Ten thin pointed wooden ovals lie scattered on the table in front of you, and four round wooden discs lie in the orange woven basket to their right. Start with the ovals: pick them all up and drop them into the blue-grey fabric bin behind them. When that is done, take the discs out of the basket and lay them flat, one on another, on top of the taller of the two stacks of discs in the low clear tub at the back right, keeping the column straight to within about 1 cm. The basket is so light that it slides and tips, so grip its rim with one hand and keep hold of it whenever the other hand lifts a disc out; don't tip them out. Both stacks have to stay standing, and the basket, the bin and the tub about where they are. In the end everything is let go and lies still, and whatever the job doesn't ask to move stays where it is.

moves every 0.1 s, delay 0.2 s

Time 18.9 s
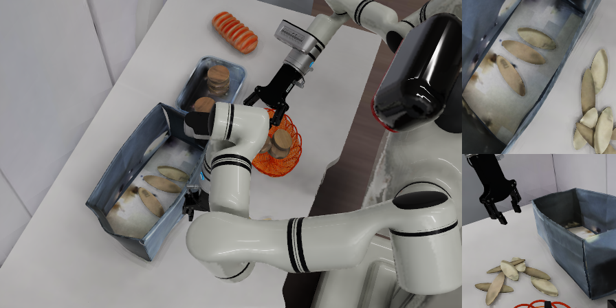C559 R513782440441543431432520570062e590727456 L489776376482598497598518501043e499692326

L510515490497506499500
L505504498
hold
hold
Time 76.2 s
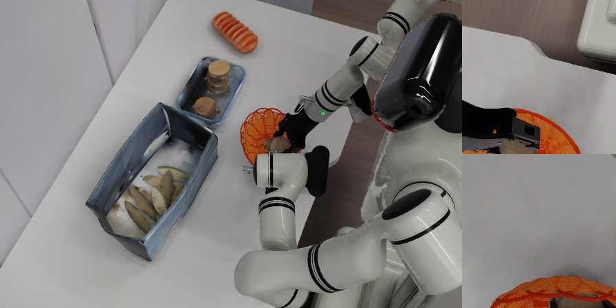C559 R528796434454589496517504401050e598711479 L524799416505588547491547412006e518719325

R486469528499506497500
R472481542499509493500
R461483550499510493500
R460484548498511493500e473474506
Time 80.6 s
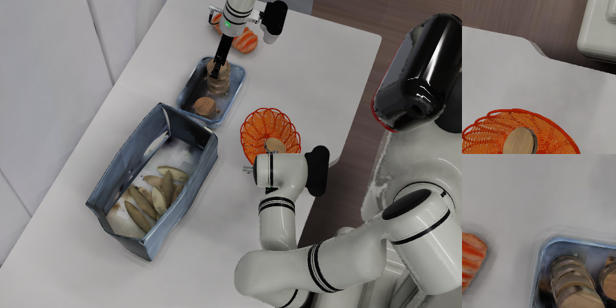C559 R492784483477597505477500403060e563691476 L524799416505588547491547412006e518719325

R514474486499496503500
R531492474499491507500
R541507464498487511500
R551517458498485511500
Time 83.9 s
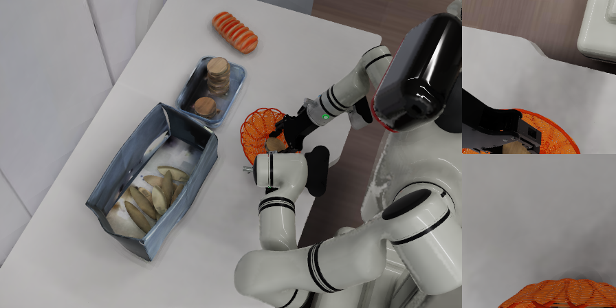C559 R526800436443582497514506401049e622725459 L524799416505588547491547412006e518719325

R501501501
R501501501
R501501501
R501502501
hold
R504492501
R507483501
R508470505
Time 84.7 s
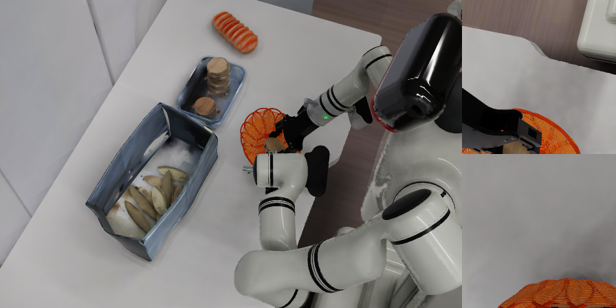C559 R526799436443582496514506401049e622724459 L524799416505588547491547412006e518719325

R508463510e504494509
R491469526500501496500e479492523
R477478539499501492500
R463478545500499493500
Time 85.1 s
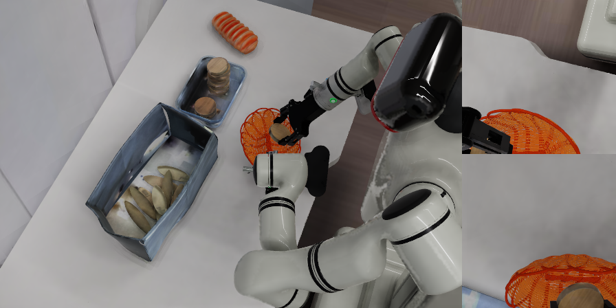C559 R527787439444583497514505401049e621721464 L524799416505588547491547412006e518719325

R461480546500500492500
R461479548500500492500
R460478547500500493500
R460478548500501493500
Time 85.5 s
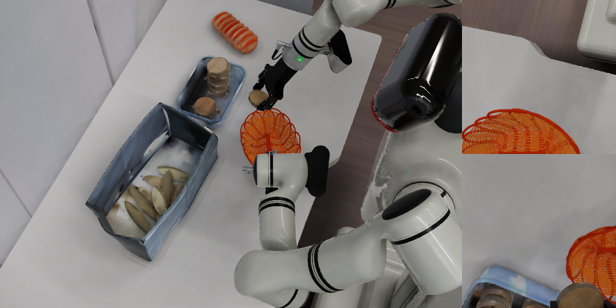C559 R514780459455589496513502401049e601713478 L524799416505588547491547412006e518719325

R459478546499501493500
R466481536499501495500
R474484524499501496500
R487492510
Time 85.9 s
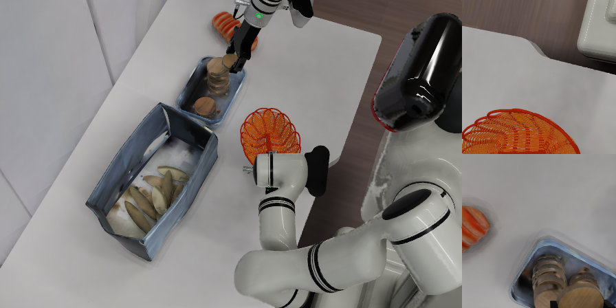C559 R499773479465594496512501401049e581700483 L524799416505588547491547412006e518719325

R493494500
R500499498
hold
hold
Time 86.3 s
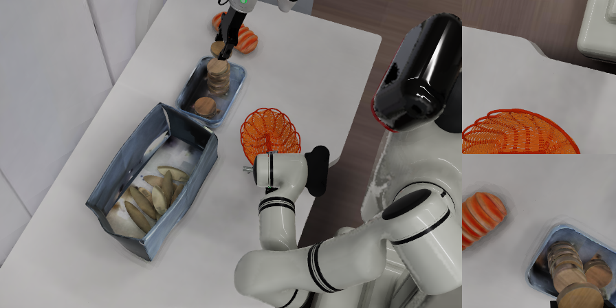C559 R494770483468595496511500401049e573695481 L524799416505588547491547412006e518719325

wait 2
R497511499
R494522499
R494525498
R495523497
R497517498
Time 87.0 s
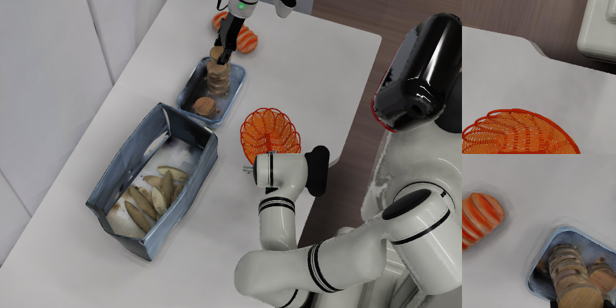C559 R493774484468595496511499401049e572696480 L524799416505588547491547412006e518719325

R498511499 Le494495500
R499505500501500500514 L499500500500500500514e493494500
R500503500 L499499499500501501507
R500501500500500500509 L499499500501500500516
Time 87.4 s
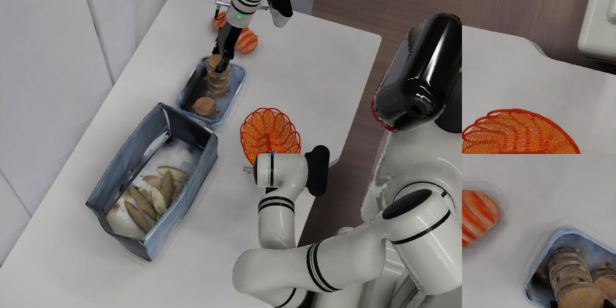C559 R492781483468595496511499401051e571699478 L524799416505588547491547412008e517718325

L500498501501500500512
L500499501500500500508
hold
hold
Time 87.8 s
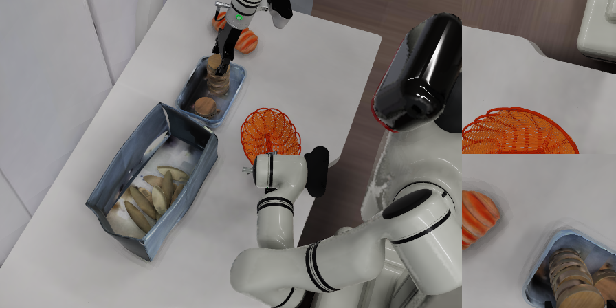C559 R492781483468595496511500401061e571699477 L524799415505588547491547412024e517717324

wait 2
R500492500 L500489495
R500484500 L499479490
R505473502 L494472481
R510465502 L492468474
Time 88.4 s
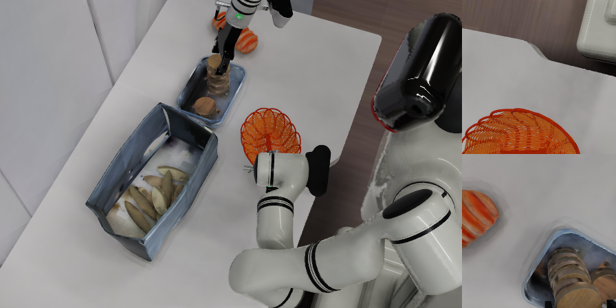C559 R492780483468595496511499401061e571698478 L524796415506588547490547412026e516716323

R515474505 L490473474
R518486506 L491479478
R513495504 L494489487
R505499503 L498498495
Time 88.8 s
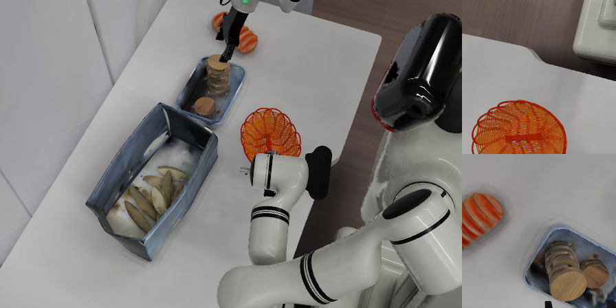C559 R496769483468594496511499401061e575695482 L522784406506588547490547413026e512712315

hold
hold
hold
hold
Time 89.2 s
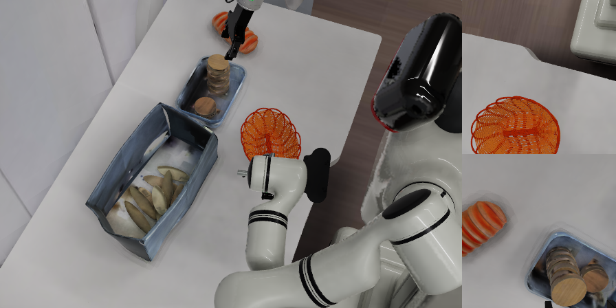C559 R498768483468595496511500401061e577695483 L521782404505588547490547412026e511710313

hold
hold
hold
hold
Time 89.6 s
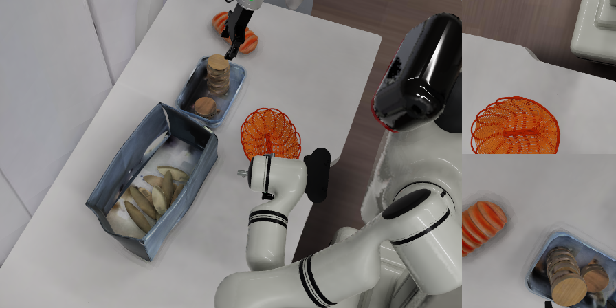C559 R498768483468595496511500401061e577695483 L521782404505588547490547412026e511710313

hold
hold
hold
hold
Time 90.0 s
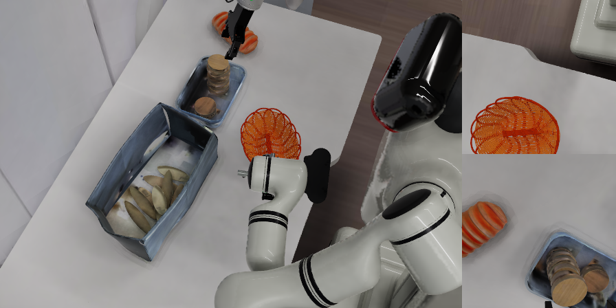C559 R498768483468595496511500401061e577695483 L521782404505588547490547412026e511710313

hold
